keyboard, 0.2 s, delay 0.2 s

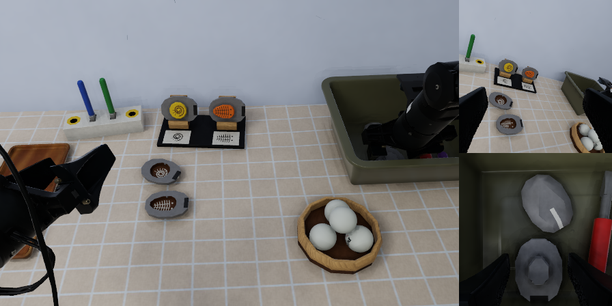R 280 490 477, -1 93 36, 100 0 4, 65. L -183 312 293, 38 15 92, 84 -47 -27, 96. Camera 525, -2 71 70, 100 2 0

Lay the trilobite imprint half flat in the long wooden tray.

R> r29 w1 L> d10 f19 w12 k8 j6
